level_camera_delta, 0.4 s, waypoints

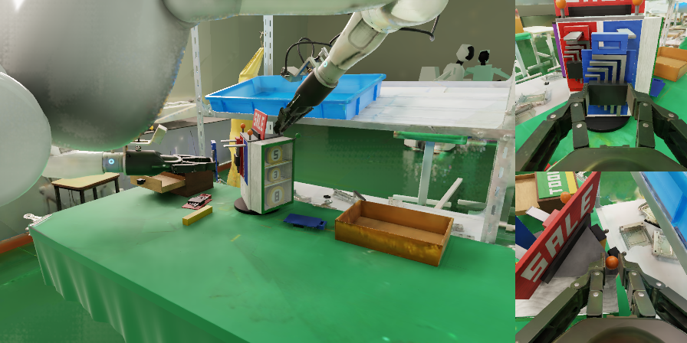R 67 174 1055, -44 65 61, 78 -6 63, 16. L -138 271 1004, 98 7 21, 21 2 -98, 46. Camera 422, 0 28 96, 100 0 0

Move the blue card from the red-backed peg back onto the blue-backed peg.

R502498502501501500499 L507499486500500500487
